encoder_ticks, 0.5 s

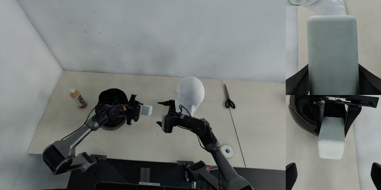R joints 24 61 -57 40 45 -100, 237 -80 310, 47 70 -55, 76 -1 64, 98. L joints -35 78 -63 -26 35 90, 280 26 256, 43 -61 -66, -77 13 -63, 51. Camera -85 -1 1012, 52 2 -86, 6 -100 2
2325,2740,1404,2508,2556,907,98,1645,2934,1337,1757,2448,3077,51

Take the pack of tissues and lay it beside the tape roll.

2334,2761,1393,2512,2545,902,98,1637,2942,1313,1746,2446,3087,11
